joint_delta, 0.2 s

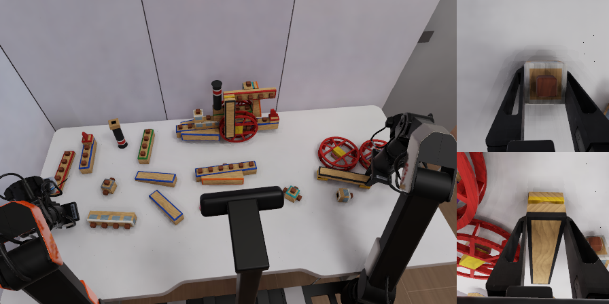R joints -25 112 -82 56 12 86, 304 -432 33, 9 15 -98, -93 36 -4, 31. L joints 28 93 -39 3 -9 14, 290 457 17, 49 11 -86, 21 -98 -1, 31. Camera -175 45 830, 62 -7 -78, -11 -99 0

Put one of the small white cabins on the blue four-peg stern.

R500500500500500500469 L506481454569498505469
